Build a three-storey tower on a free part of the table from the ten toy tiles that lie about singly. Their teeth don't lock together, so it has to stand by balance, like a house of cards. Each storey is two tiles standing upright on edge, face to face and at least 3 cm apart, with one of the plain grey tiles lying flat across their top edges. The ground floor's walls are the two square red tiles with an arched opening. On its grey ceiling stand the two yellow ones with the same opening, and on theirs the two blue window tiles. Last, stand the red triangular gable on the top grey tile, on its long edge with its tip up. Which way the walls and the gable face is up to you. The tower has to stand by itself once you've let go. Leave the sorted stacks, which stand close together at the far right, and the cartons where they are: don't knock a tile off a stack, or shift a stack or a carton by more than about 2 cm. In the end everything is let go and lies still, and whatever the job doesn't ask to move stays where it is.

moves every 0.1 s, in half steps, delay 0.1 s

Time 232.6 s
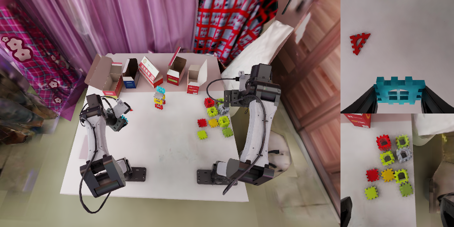C562 R574664354502590544600499497098 L443702350531587539575503434050

L580444561543482455500
L577442564547482457500
L574438568549482458500
L570438574552480459500
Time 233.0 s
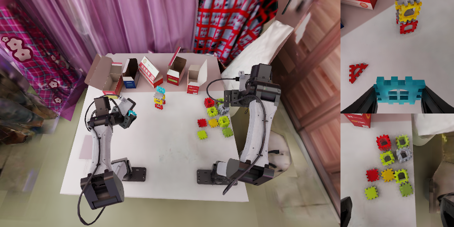C562 R574664354502590544600499497098 L455697356541571557581501441050

L569436581552480459500
L564432585555478462500
L559428590559476465500
L534432572548478474500
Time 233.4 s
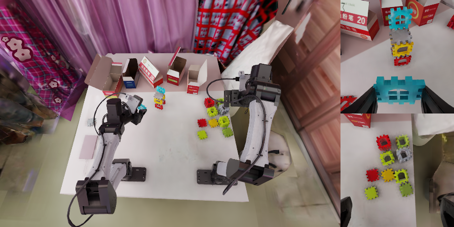C562 R574664354502590544600499497098 L467694364547552571584498445050

L532428571550478474500
L537424573553476472500
L531440556545482478500
L535438554547482477500
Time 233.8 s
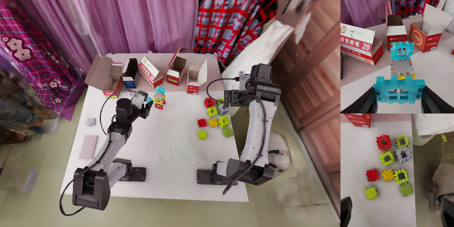C562 R574664354502590544600499497098 L475690373546535581587499451050

L532422558554478474500
L538426555554480474500
L534432548550482475500
L514438536541484480500
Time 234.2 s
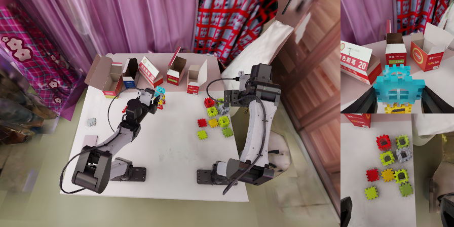C562 R574664354502590544600499497098 L483688381544520588590500456050

L505446526530486484500
L501466517517490490500
L501482513508494494500
L503492512503496497500
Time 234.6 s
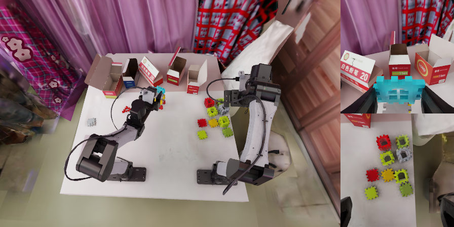C562 R574664354502590544600499497098 L484686384539511591592501460050

L503492512501498497500
L505494511
L505498511499498498500
L504502509497498499500
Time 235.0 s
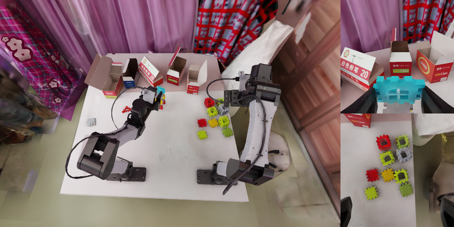C562 R574664354502590544600499497098 L484689385538514591592501461050

L504494509
L506492508501500497500
L506496508501500497500
L506494508
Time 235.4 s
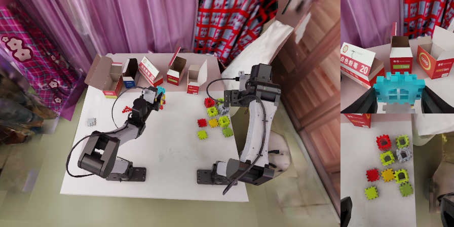C562 R574664354502590544600499497098 L484691386538518591592501462050

L505488507
L505482507505500496500
L505478507507500495500
L505478507507500495500
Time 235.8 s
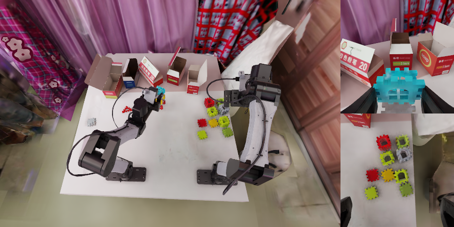C562 R574664354502590544600499497098 L484693386537520591592501462050

L505478507507498495500
L505478507507498495500
L505478507508500494500
L505478507508500494500
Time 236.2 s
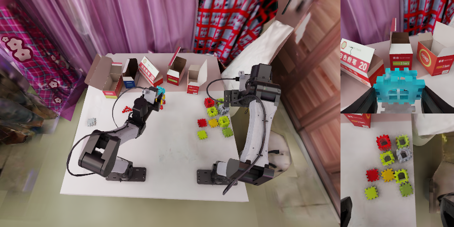C562 R574664354502590544600499497098 L485693386537520590592501462050

L504478505508500494500
L502478505508500494500
L502476505508500494500
L502476505508498494500
L502476505508498494500
L502476505508498494500
L504476505508500494500
L504476505508500494500
L504478505508500494500
L504476505508500494500
L504478505508500494500
L502476505508500494500
L502476505508498494500
L502476505508498494500
L502478505508498494500
L504476505508500494500
L504480505507500495500
L504484505505500496500
L503490503503500497500
L503494503501500497500
L503494503
L503496503499498498500
L503500503499498498500
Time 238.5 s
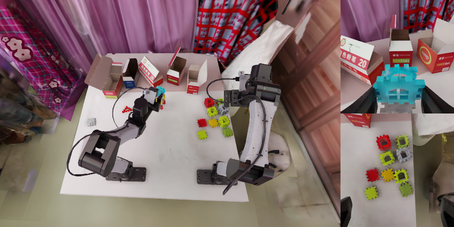C562 R574664354502590544600499497098 L484694386537523590592501462050

L503498503
L503498503499500498500
L503502503497500499500
L505500502
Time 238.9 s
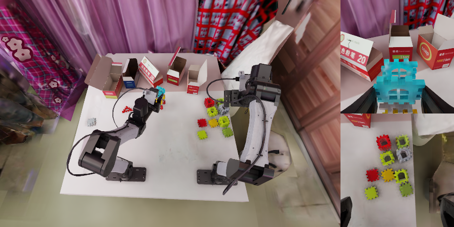C562 R574664354502590544600499497098 L484696385537526589592501462050

L503500503499500498500
L503500503499498498500
L503498503
L504496505499500498500
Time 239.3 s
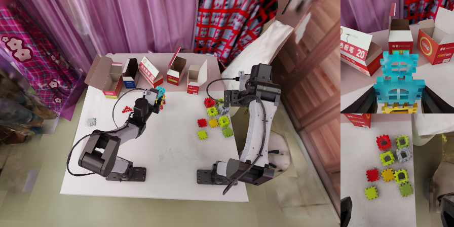C562 R574664354502590544600499497098 L484698385537529588592501462050

L504494505
L504494505
L503494503
L502494504
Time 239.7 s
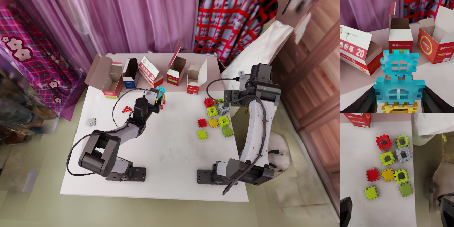C562 R574664354502590544600499497098 L484699385536530588592501462050

L502494504
L502494504
L502494504
L502494504
L502494504
L502494504
L502494504
L502494504
L502494504
L503494503
L503494501
L503494501
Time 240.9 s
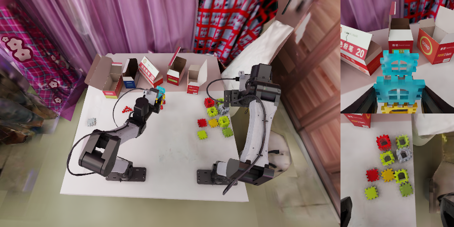C562 R574664354502590544600499497098 L484699385536530588592500462050

L503496501
L503494501
L503494501
L503494501
L503494501
L503494501
L503494501
L503494501
L503494501
L503494501504500498520
L503494501504500498520
L503494501504500498512
L503492501
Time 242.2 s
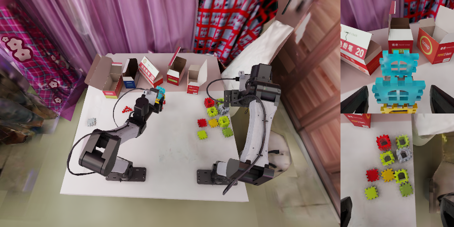C562 R574664354502590544600499497098 L484699385536531588592500462069

L503492501
L502492499
L498490495
L495490489
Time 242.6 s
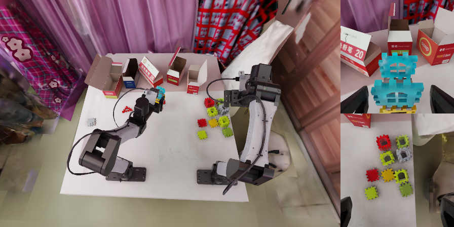C562 R574664354502590544600499497098 L485698385537529588592500462069

L489480476
L484470463
L466474452495496502500
L447494445485494506500
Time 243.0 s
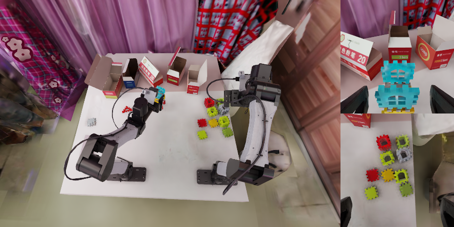C562 R574664354502590544600499497098 L484692383537525589592500462069

L425526450474488510500
L410552455464486514500
L420566463462488513500
L424572466460490513500
